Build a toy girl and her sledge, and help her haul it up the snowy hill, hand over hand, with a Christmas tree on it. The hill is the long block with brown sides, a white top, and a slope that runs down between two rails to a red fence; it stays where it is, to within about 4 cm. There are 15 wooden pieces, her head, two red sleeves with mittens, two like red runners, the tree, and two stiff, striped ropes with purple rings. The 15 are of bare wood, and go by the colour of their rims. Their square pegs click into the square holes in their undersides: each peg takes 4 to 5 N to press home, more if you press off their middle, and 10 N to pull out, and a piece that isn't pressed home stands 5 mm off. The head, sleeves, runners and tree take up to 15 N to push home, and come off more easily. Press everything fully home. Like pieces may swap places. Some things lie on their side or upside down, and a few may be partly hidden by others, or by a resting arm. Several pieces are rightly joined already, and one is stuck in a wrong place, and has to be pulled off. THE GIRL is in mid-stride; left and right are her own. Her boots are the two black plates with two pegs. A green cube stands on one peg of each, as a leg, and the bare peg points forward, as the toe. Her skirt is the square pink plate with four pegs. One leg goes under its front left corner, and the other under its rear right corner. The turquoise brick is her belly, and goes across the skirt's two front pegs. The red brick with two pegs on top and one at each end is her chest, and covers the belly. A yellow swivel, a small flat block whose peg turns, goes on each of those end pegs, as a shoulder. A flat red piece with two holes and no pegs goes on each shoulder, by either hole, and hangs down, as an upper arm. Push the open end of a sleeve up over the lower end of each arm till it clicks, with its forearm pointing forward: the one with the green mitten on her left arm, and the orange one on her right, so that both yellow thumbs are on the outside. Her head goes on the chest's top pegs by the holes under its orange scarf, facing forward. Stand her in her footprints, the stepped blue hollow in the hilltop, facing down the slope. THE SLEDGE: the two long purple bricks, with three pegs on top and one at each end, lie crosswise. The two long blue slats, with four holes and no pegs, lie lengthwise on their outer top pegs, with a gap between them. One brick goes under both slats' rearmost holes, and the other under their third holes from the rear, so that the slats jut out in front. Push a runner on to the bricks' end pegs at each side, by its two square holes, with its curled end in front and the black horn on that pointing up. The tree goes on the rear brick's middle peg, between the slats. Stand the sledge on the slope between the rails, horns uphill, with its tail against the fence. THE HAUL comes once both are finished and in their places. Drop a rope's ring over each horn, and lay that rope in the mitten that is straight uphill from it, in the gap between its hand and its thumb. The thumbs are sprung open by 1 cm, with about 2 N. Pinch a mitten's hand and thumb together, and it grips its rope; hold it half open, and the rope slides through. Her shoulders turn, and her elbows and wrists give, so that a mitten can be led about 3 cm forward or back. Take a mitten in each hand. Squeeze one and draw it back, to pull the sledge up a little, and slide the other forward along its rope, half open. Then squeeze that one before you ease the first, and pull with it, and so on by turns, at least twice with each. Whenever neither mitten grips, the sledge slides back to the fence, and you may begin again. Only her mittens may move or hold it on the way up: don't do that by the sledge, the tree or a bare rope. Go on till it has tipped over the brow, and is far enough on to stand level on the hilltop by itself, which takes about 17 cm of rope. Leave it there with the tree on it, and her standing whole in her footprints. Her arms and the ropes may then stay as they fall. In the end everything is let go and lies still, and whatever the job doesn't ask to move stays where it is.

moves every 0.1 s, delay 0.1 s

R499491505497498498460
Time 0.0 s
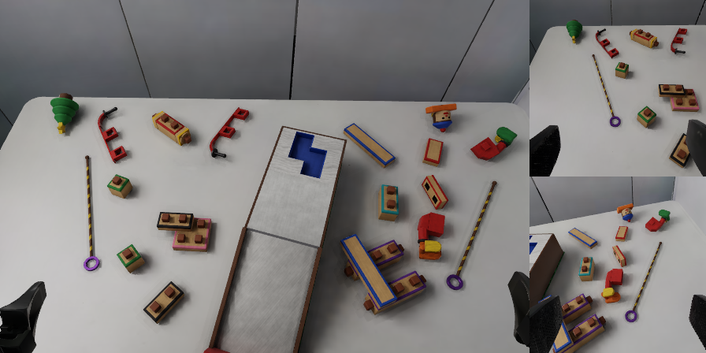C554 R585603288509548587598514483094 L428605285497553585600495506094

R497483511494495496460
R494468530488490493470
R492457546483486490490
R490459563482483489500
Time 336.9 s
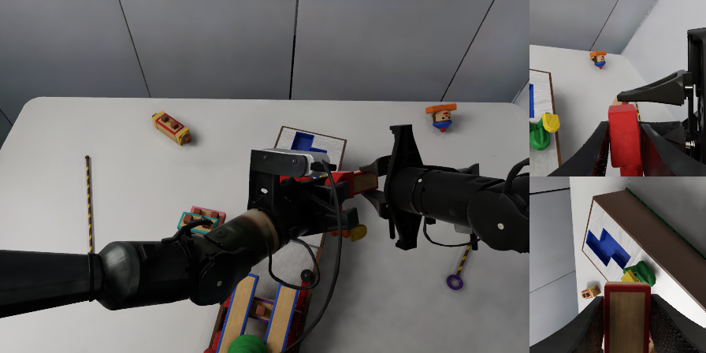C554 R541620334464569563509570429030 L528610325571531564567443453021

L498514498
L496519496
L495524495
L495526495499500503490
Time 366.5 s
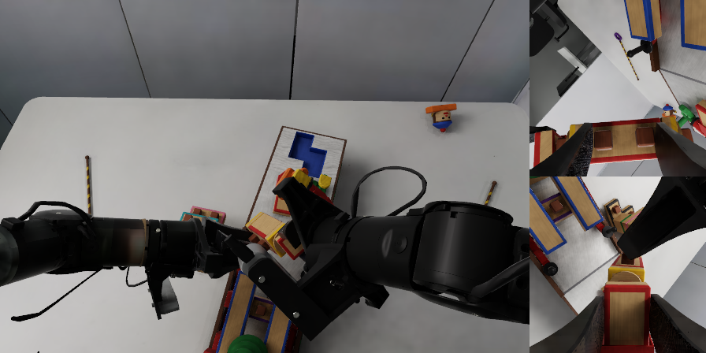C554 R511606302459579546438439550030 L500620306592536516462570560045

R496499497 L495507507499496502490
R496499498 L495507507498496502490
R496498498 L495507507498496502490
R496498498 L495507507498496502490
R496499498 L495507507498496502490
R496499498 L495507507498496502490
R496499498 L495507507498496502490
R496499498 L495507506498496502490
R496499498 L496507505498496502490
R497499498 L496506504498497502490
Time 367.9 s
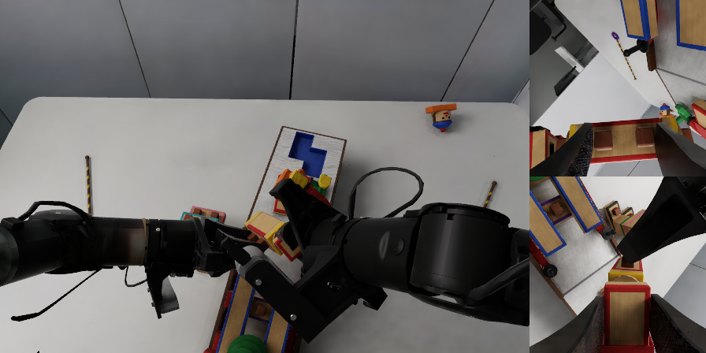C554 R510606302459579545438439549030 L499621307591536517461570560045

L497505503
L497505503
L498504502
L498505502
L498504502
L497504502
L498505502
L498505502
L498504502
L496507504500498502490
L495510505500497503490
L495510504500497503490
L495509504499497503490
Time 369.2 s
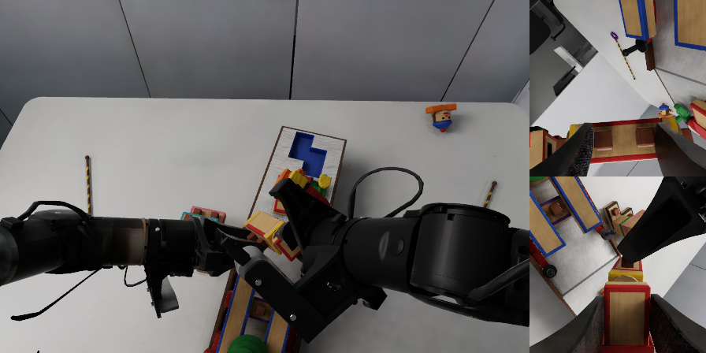C554 R510605302459579545438439549030 L499621307591537518460570560045

L497506502498498502490
L499503500498499500490
L499503500
L499503500
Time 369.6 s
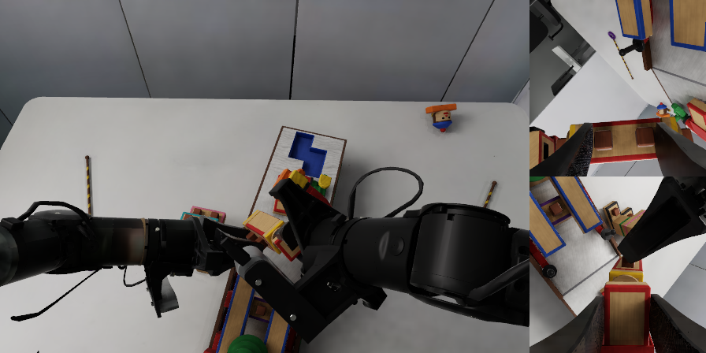C554 R510605302459579545438439549030 L499621308591537519459570559045

L499503500
L499503500
L499503500
L499502500
L499502500
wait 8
R497502500502499498490
R494504500505497495490
R494507503504497496490
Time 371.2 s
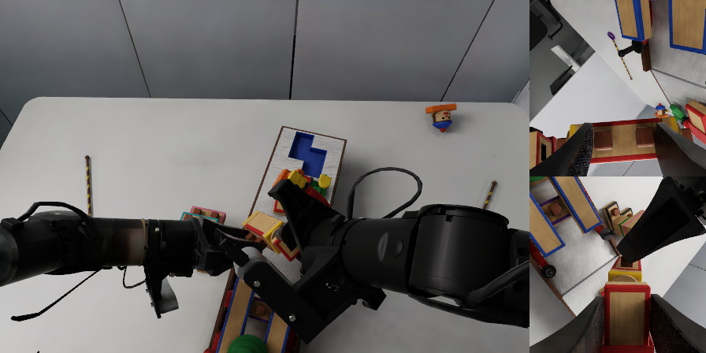C554 R509605302459579546437439548030 L499622308591537519459570558045

R496509506503498497490
R498510507
R498512507
R500512506
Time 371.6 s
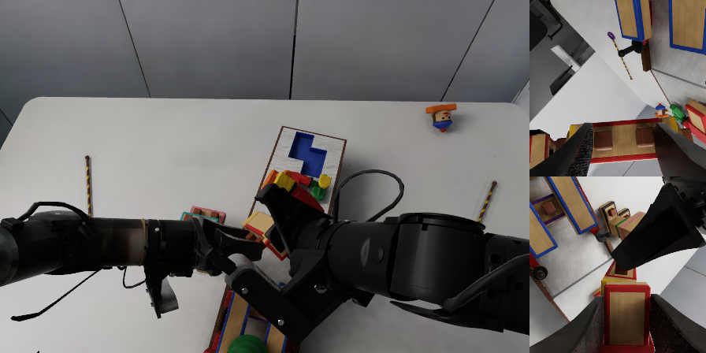C554 R507607303459578547435439545030 L499622308591537519459570558045

R501511506
R505508504
R508506502499500499490 L501498499
R511507502 L502498499
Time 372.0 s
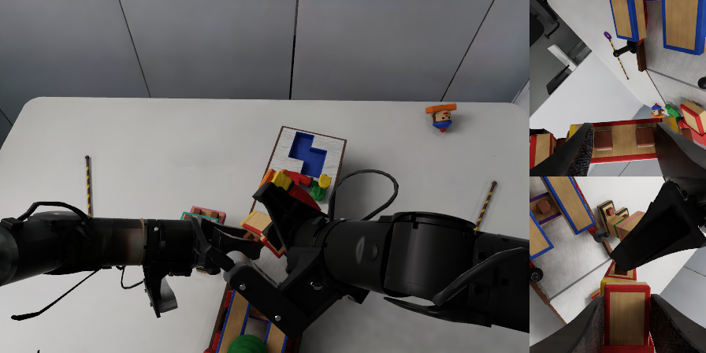C554 R506608304458577548435438544030 L498623308590538520457570557045

R514509503 L502498498
R513509503 L502498498
R512509502 L502497498
R510508502500499500490 L502497498
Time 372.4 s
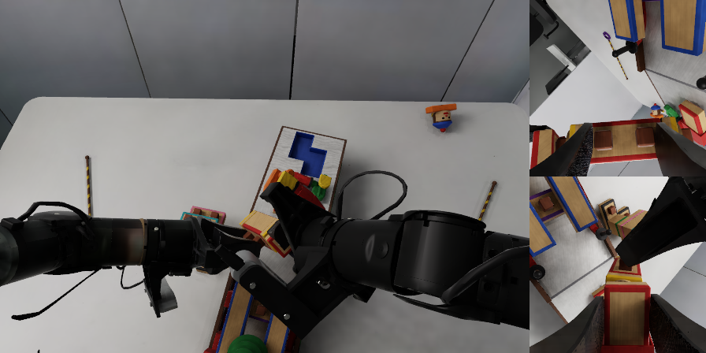C554 R508609304457577547436437544030 L498623309590539520457570557045

R509507502500497502490 L502497498
R508507502500496503490 L502497498
R507506502500496503490 L502497498
R507505502500497503490 L502498498
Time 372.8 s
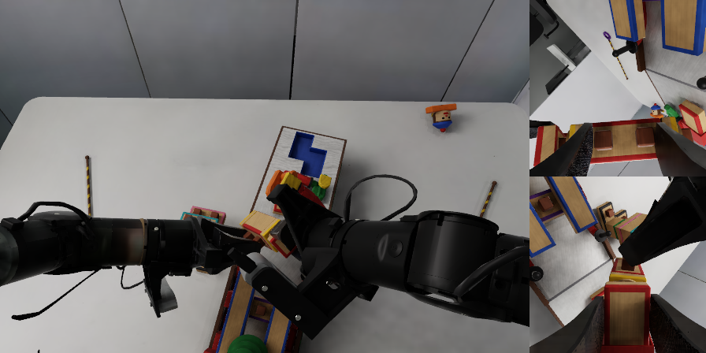C554 R508609305452575546437434541030 L498623309590538520457570557045

R506505503500497504490 L502498498
R506505503500497504490 L502498498
R505504503500496504490 L502498498
R502504501499498501490 L501498498
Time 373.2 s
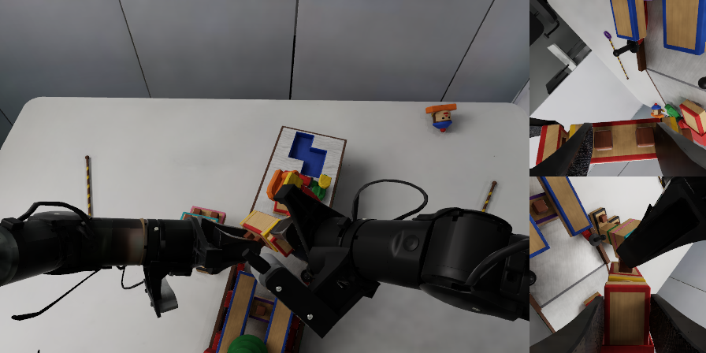C554 R508610305446571544439430538030 L498623309590538520458571557045

R499504500498499498490 L501498498
R500500497 L501498498
R501497495 L501498498
R502497496 L501498498
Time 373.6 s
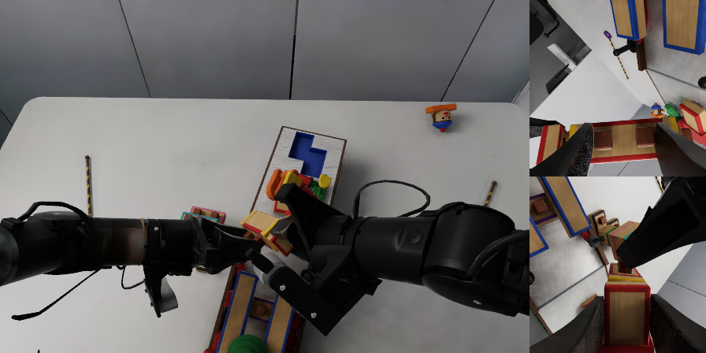C554 R508610305445572543438431537030 L498622309590538520458571557045

R501499497
R501499498
hold
hold
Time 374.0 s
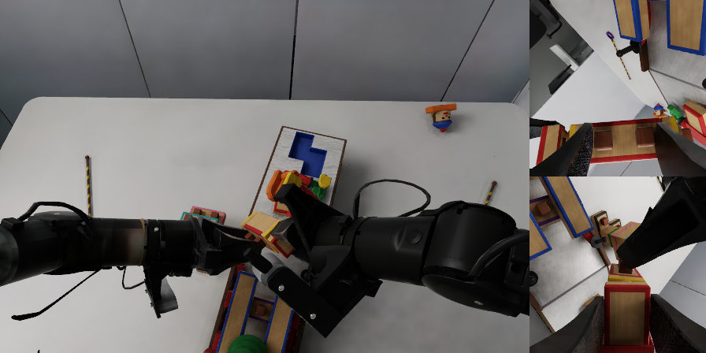C554 R508609304446573542438431538030 L498622308591538519459571557045

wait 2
R499505502499500499490 L503496497501502499490
R498511506499500498490 L505491494502504497490
R499513507499500497490 L507488492502505496490
R499515506499499496490 L509485490503506495490
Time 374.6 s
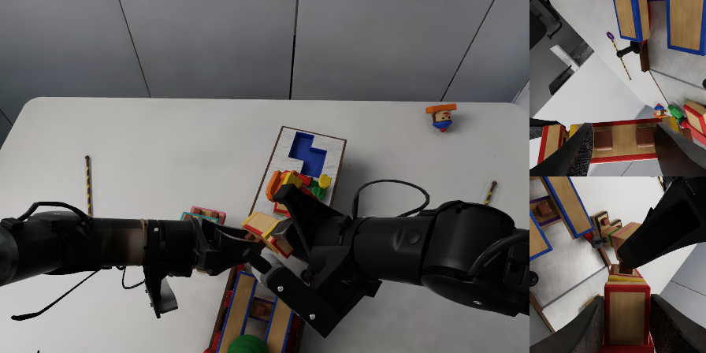C554 R508610305446573542437432538030 L498622308591538519459571558045

R500515506499500496490 L510482487503507494490
R501516506498500496490 L512479486503508492490
R502516506498501496490 L512478485503508492490
R502515506499501497490 L513477484503509491490
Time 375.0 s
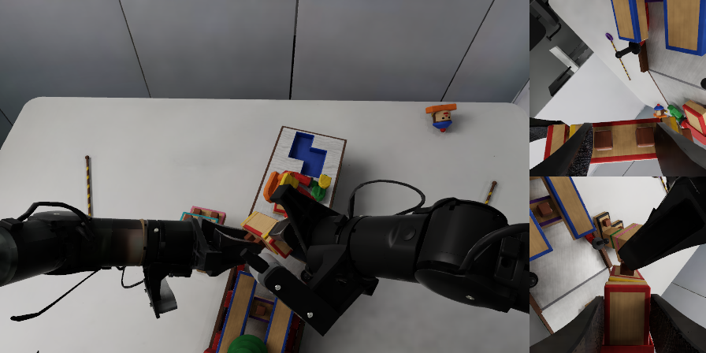C554 R508610305446574541436433537030 L498622308590538519458570558045

R502514505499501497490 L513477484503509491490
R502514505499501497490 L513477484503509491490
R501508504499501499490 L509485490501506494490
R501502502500501500490 L505492495500503496490
R500499501500501501490 L503496498499501498490
R499498500500500501490 L500500502499499500490
hold
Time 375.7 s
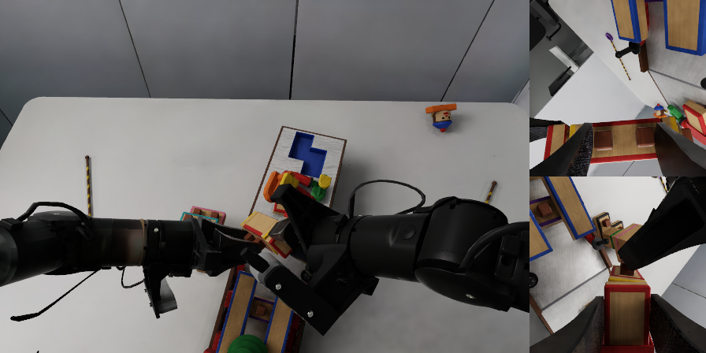C554 R508610305446574541437432538030 L498622308590538519458570558045

hold
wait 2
R500499501500500501520
R500499501500500501520
R500499500500500501514
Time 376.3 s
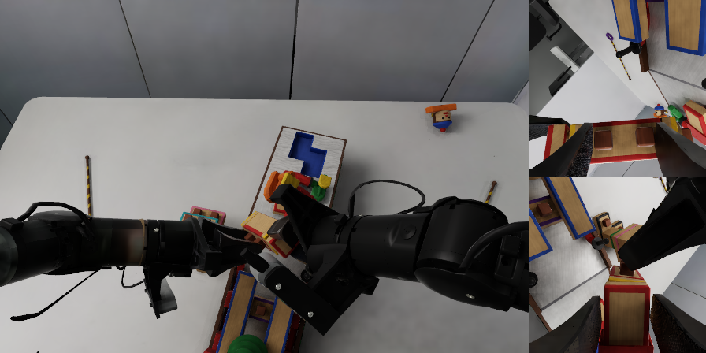C554 R508610305446573541436432537042 L498622308591538519458570558045

R500500500
hold
hold
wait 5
R504497498
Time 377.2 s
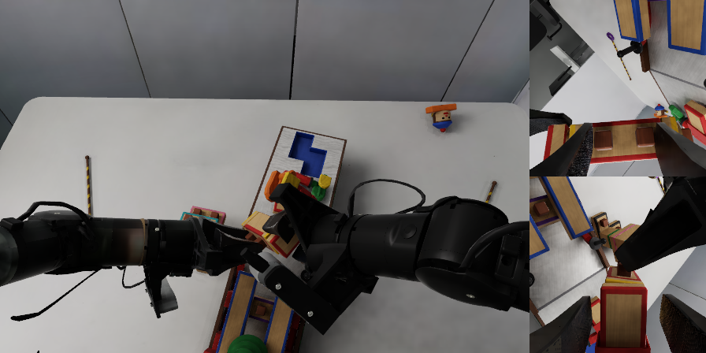C554 R507610305445573541437432536050 L499622308591538519459570558045

R507494496
R511490494
R514488492
R515487490
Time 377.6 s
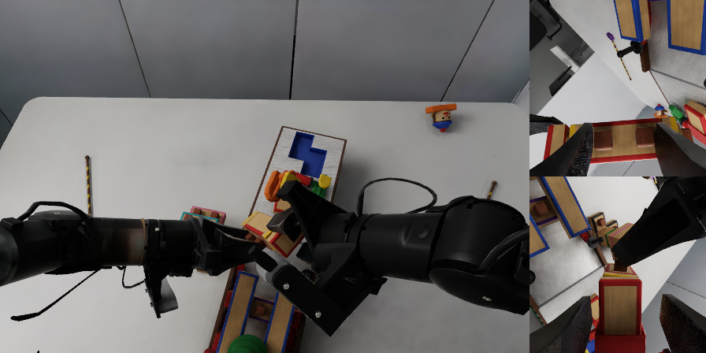C554 R509607304444572542438431537050 L499622308591538519459570558045

R514486490
R511489492
R508492493
R505496495
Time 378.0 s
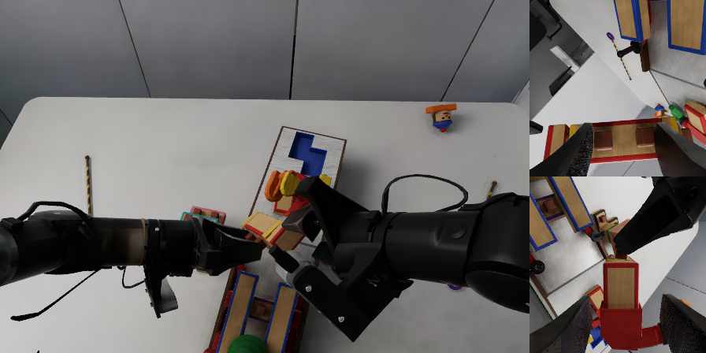C554 R513603302445572542438431537050 L499622308591538519459570558045

R503499497
R501500498
R501501498
R501501498
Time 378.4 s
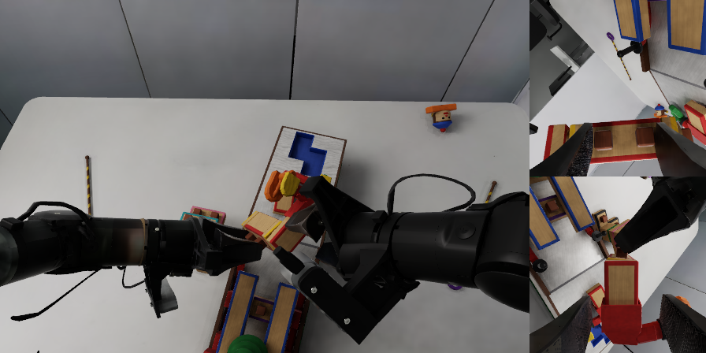C554 R514602301445572542438431537050 L499622308591538519459570558045

R501501498
R501501498
R501501498
R501501498
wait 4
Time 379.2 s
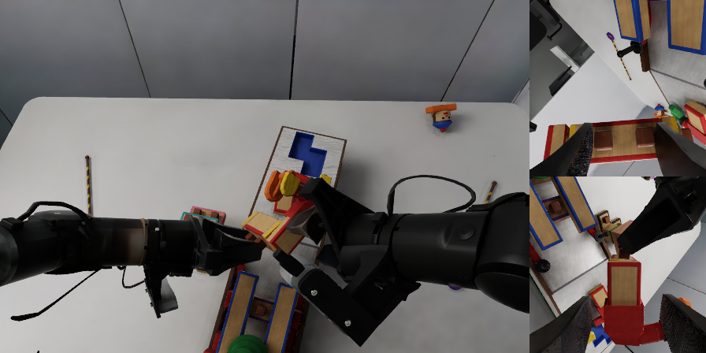C554 R514602301445573541437432538050 L499622308591538519459570558045

hold
R499502503501500497500 L496498511499494499490
R498504507501499495500 L492495522499488498490
R496509514503498491492 L480488545496474496490
R494514520504497487492 L468481563495462494490
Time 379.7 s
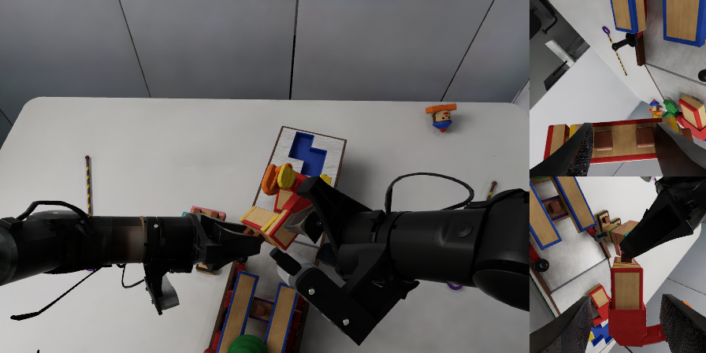C554 R513602301446574541436433537048 L497622311589537525455571554045

R495518524504497485500 L454476570492454491490
R496519527505497484500 L445474569490451488490
R497520527505496484500 L435476559486450484490
R498520527504496484500 L429478550484449481490
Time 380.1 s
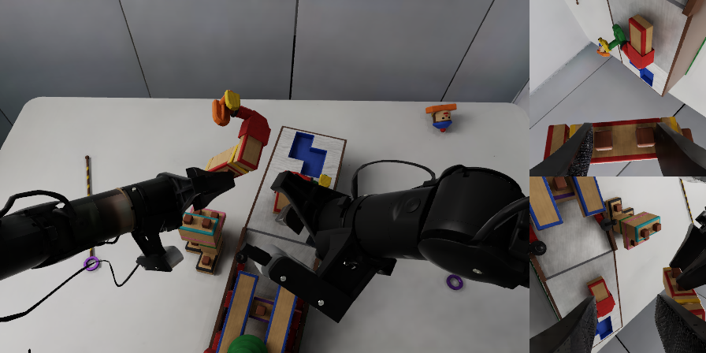C554 R511606307454579542426440532042 L487616330574535557442577528045

R499520526503496484500 L426482536482450477490
R500520526503496484500 L426487525481452474490
R500521526503496484500 L432493511479455470490
R501522526503496484500 L437497502479457467490
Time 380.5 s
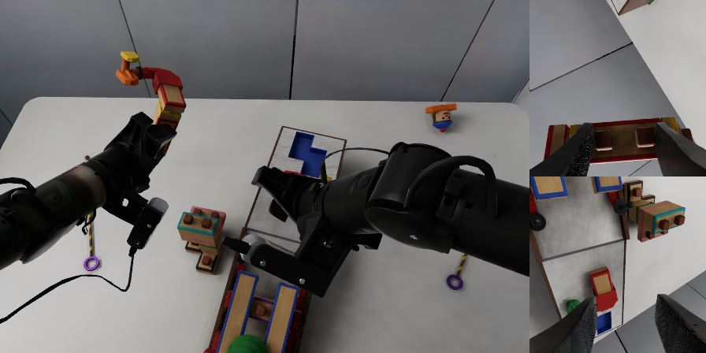C554 R510612315466584542415454525042 L462611345536539585461589476045

R502522525502496485500 L449502490478460464490
R503523524502496485500 L458505483478462462490
R504523524501496486500 L473507475477466458490
R504524523501496486500 L484507470477469456490
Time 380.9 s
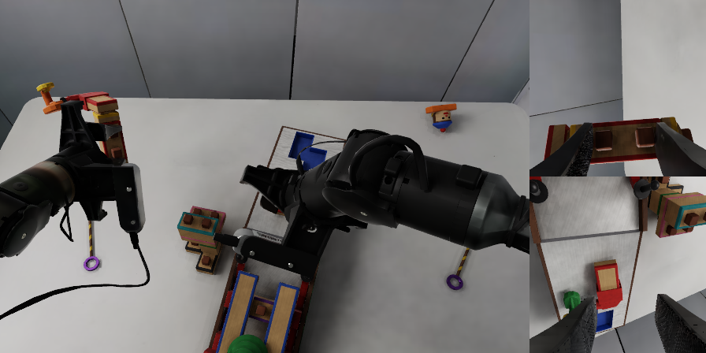C554 R509618322477588542408466520042 L446612343513553584513583446045

R505526523501497487500 L503502466478474452490
R506529523501497487500 L517496464479478451490
R506530521500498490500 L529488465481484451490
R504530519500498493500 L535482467483488452490
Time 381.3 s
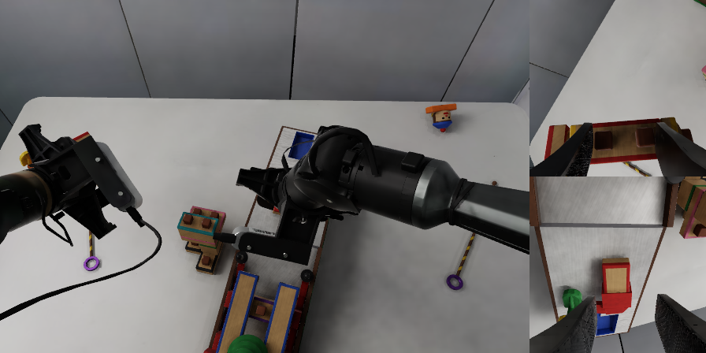C554 R510626329487590541404479517042 L446613333519567572565547440045

R502523514500499496500 L532482474488493463490
R501516511 L526484481492496473490
R502510507 L515489490496498486490
R502507505 L507493495498499493490
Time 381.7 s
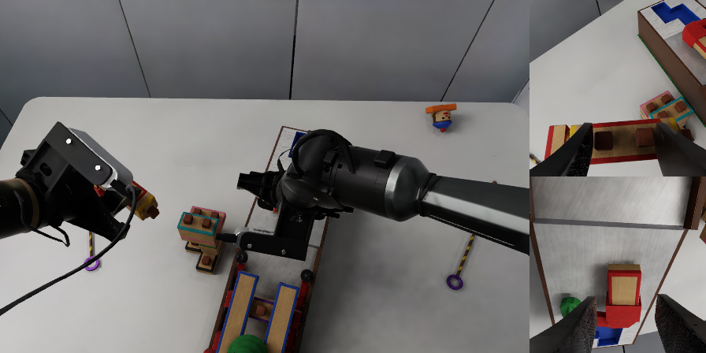C554 R510632332490591540403482516042 L455608325538566565581509443045

R501502502501500500500 L502499497498500498490
R500498500501500501500 L500503497
L500503498
L500502498
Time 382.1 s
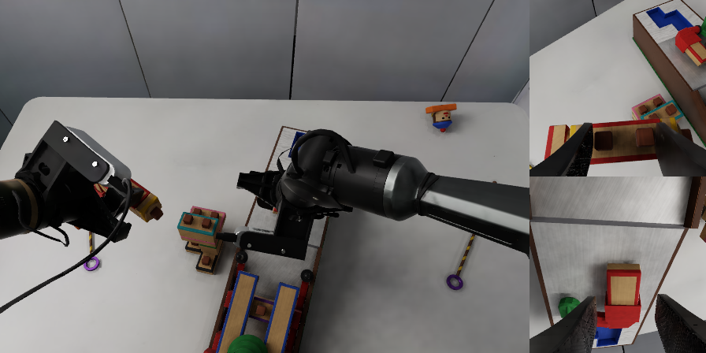C554 R510632332490591540403482516042 L455608324540566564582505443045

R502500501 L501502498
R502500501 L500503498
R502501501 L500503498
R502502501 L500503498
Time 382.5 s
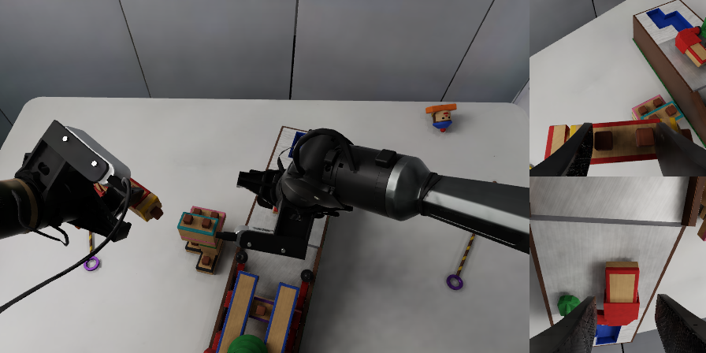C554 R510632332489591541403481516042 L456608324540566564582505443045

R502502501 L500503498
R502502501 L500503498
R502502501 L500503498
R502501501 L500503498
L500503498
L500503498
L500502498
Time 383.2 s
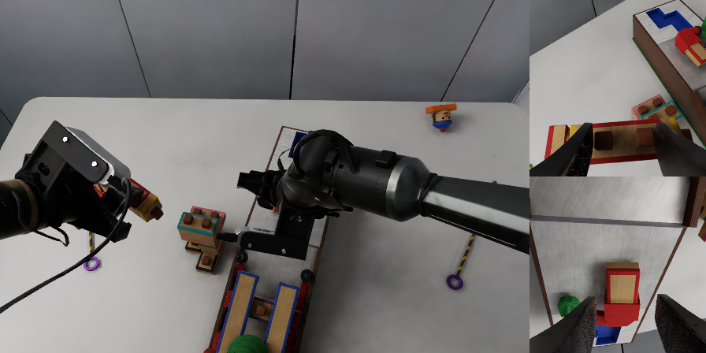C554 R510632332489591541403481515042 L456608324540566564582505443045

hold
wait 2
R500505502
R499510504
R498516508
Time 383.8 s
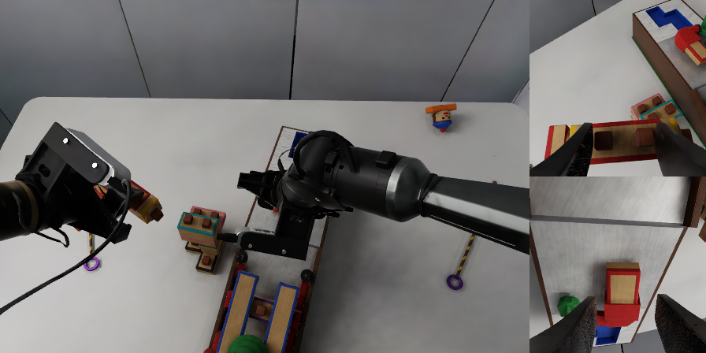C554 R510632333489590541403481515042 L455608324540566563582505443045

R498522510
R498525510
R498525510
R499519508
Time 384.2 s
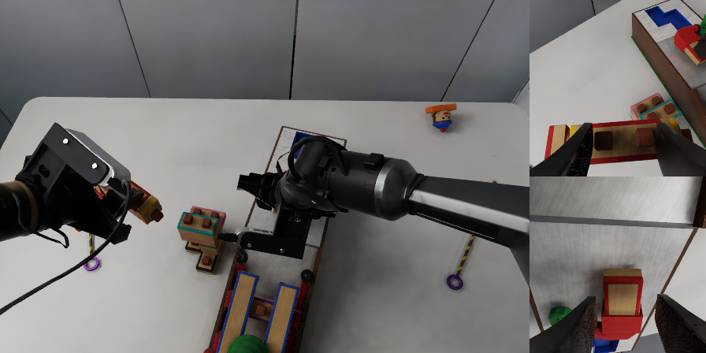C554 R510638335488590542403481515042 L456608323540566563582505443045

R499515506
R500510503
R500507501
R501505500
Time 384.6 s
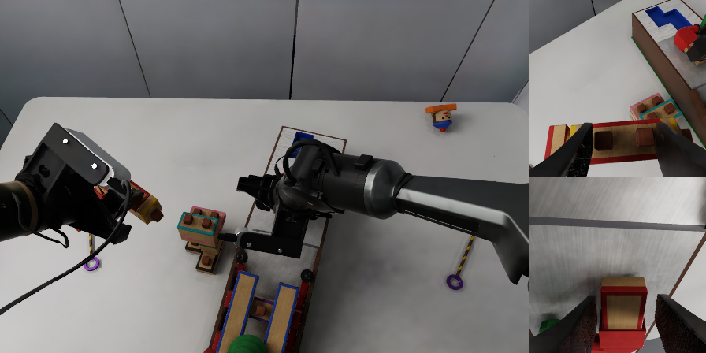C554 R509641337488590542403481515042 L456608323540566563582505443045

R501505500
R501505500
R501505500
R501505500
R501504500
R500503500
hold
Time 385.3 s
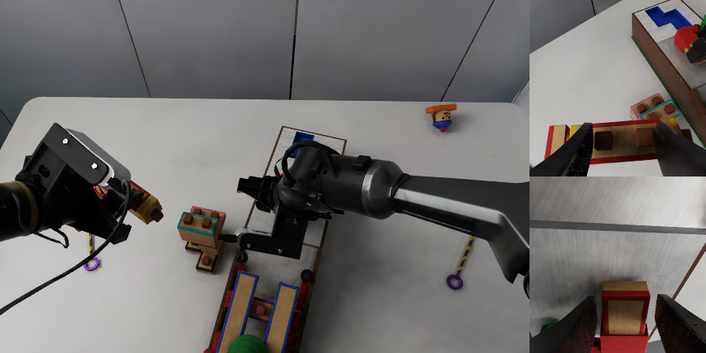C554 R509642337489590541403481515042 L456608323540566563582505443045

hold
hold
hold
R500499500500500500476
R500499500500500500476
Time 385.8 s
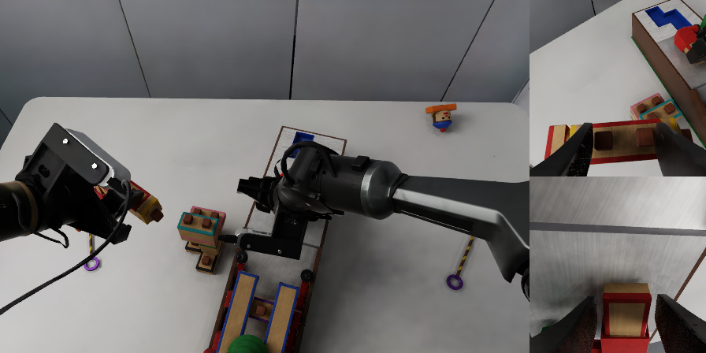C554 R509643337489591541403481515037 L456608323540566563582505443045

R500499500500500500487
R500499500500500500489
R500499500500500500489
R500499500500500500489
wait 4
R500493500 L501500501499500500490
R500486501 L502501501498499500490
R496471503502509510490 L503502502
R491458505503517521490 L504503503497498500490
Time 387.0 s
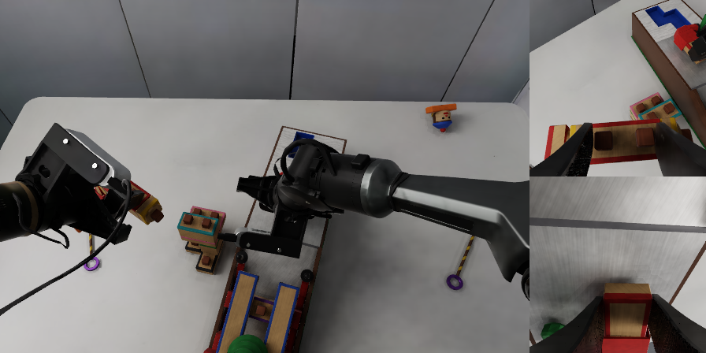C554 R509641337489590541403481516030 L456609323540567563582504443045

R485457506503526534490 L505503505498497500490
R480463506502530542490 L505502507498496500490
R478471502498530548490 L505500509499496500490
R478474499495529550490 L505499510500496500490
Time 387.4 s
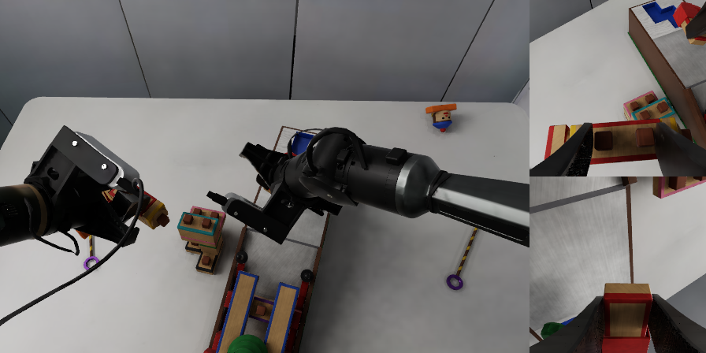C554 R506629339473582550422451539030 L458610322539569561583501445045

R479472495491525551490 L506498510500497500490
R479469490488523552490 L507498511501497500490
R481467484484519552490 L508497510501497499490
R482467480480517553490 L509497510502497499490
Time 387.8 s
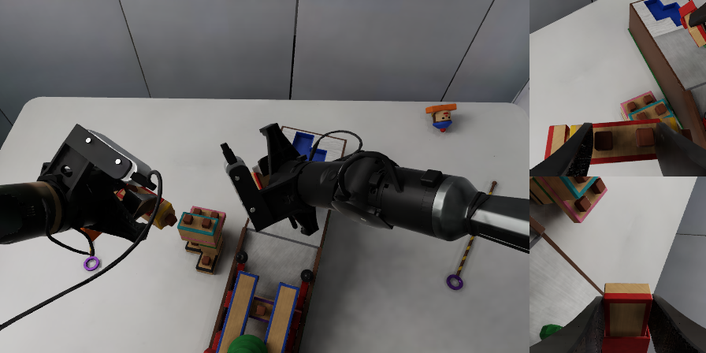C554 R500622338450566556471426561030 L460611323538571560585500447045

R485467475477512551490 L510496510502497499490
R487467471472510551490 L511495511502498498490
R489468464469504550490 L512494511502498498490
R490470459467501548490 L513494510503498498490
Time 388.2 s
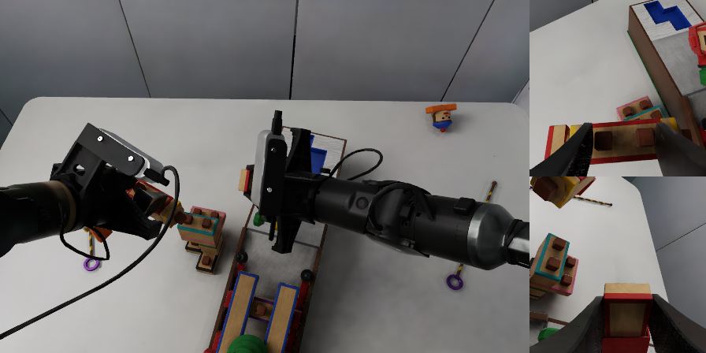C554 R496615330429546553521441578030 L463612324538570560586498449045

R493476456465497546490 L515492511504498498490
R494482454465494544490 L516491511504499497490
R490502473477495531490 L517490512504500497490
R485520492490498518490 L518489511505500496490
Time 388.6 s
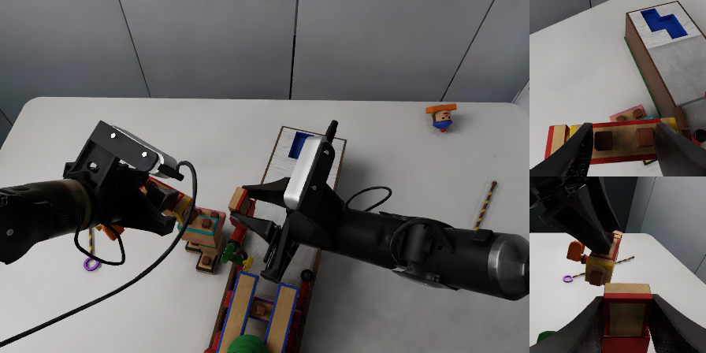C554 R493610317412524541539488591030 L467611325538569561587496450045

R482519506498501508490 L515490510505500497490
R481509509501501504490 L511492509504500498490
R487498505501500503490 L507493508503500499490
R491492503502500504490 L505493507503500499490
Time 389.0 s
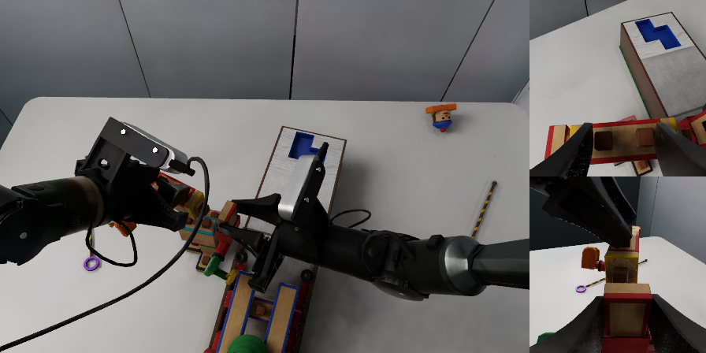C554 R489618318410519539540498592030 L470610326540567562587495450045

R498495500501500503490 L502496505502500500490
R501499500500500502490 L500499503
L500499503
L500499503
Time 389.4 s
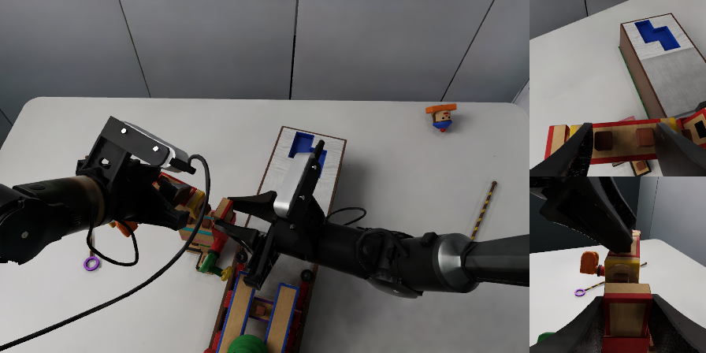C554 R488617319410518539540498592030 L471610326540567562587494451045

R500498499 L501498503
R500498499 L501497504
R500498499 L501497504
L501497504
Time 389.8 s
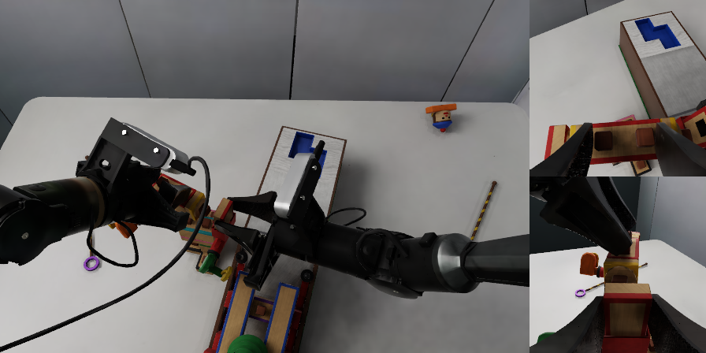C554 R488617319410517539540498592030 L471611326540567562587494451045

L501497504
L501496504
L501496504
L501496504
L501497504
L501497504
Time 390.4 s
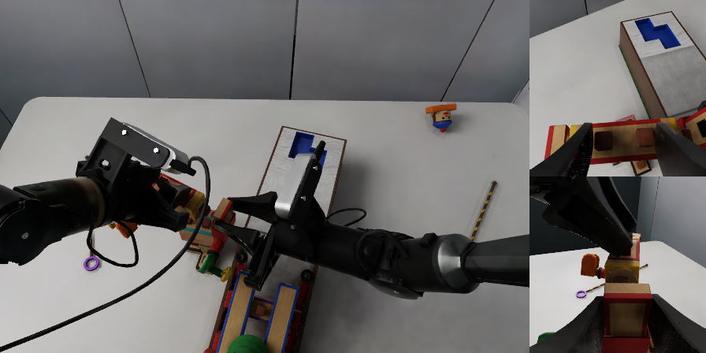C554 R488617318410517539539498592030 L471611326540567562587494451045

L501497504
L501497503
L501497503
R495499501506500498490 L501498503
R489498501512499495490 L501498503
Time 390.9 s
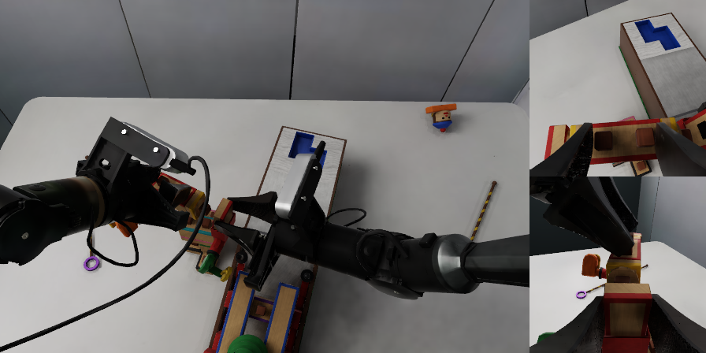C554 R488617318409516539539498592030 L471610326540567563587494451045

R488498503511499496490 L501498503
R489497504507500497490 L501497503
R491498505503500499490 L501498503
R491499505 L501498503
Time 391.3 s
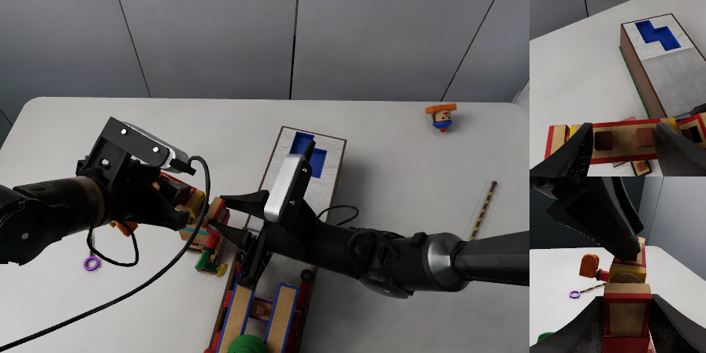C554 R485617319410516540538489592030 L471610326540567563587494451045

R492499504 L501498502
R493498504 L501498502
R493490501 L502499501
R494483498502501501490 L503499501
